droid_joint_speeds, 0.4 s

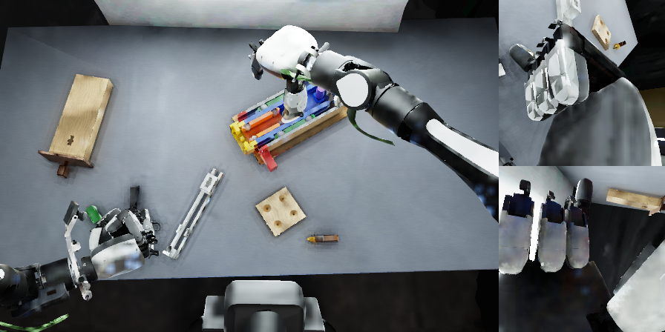R joints -17 -81 88 -145 8 83, 530 -25 131, -30 52 -80, -87 -50 0, 85, tips 35 128 70, 36 17 81, 25 72 4, 39 72 -9, 55 69 -26. L joints 99 -66 67 22 -83 139, 312 270 22, 52 -2 -86, -2 -100 1, 37, tips 29 -100 70, 31 -40 71, 17 -69 6, 32 -69 -7, 46 -70 -20. Camera 155 8 867, 29 2 -96, 0 -100 -2

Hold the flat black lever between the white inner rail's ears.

[0.00, 0.00, 0.00, 0.00, 0.00, 0.00, 0.09, 0.000, 0.000, 0.000, 0.000, 0.000, 0.000, 0.000, 0.000, 0.000, 0.000, 0.000, 0.000, 0.000, 0.000, 0.000, -0.01, -0.09, 0.09, 0.00, 0.00, 0.00, 0.68, 0.000, 0.000, 0.000, 0.000, 0.000, 0.000, 0.000, 0.000, 0.000, 0.000, 0.000, 0.000, 0.000, 0.000, 0.000]
